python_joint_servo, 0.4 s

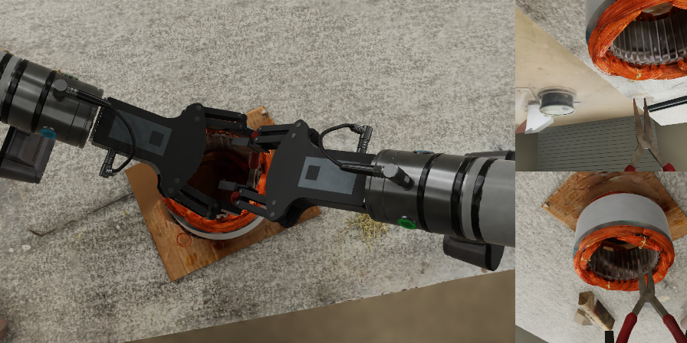R joints 57 83 -74 -113 -95 -91 1, 344 15 249, 31 75 -58, -93 36 -3, 35. L joints -75 -81 107 17 46 112 -268, 346 20 226, -34 -88 -34, 93 -37 3, 66. Camera 215 13 777, 23 -2 -97, -8 -100 0
right.servo_j([1.001, 1.451, -1.296, -1.975, -1.662, -1.593, 0.016])
right.gripper.move(0.035)
left.servo_j([-1.309, -1.408, 1.870, 0.294, 0.808, 1.954, -4.673])
left.gripper.move(0.066)

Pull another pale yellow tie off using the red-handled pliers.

right.servo_j([0.967, 1.465, -1.294, -1.982, -1.662, -1.584, -0.018])
right.gripper.move(0.041)
left.servo_j([-1.275, -1.397, 1.866, 0.374, 0.806, 1.915, -4.703])
left.gripper.move(0.055)
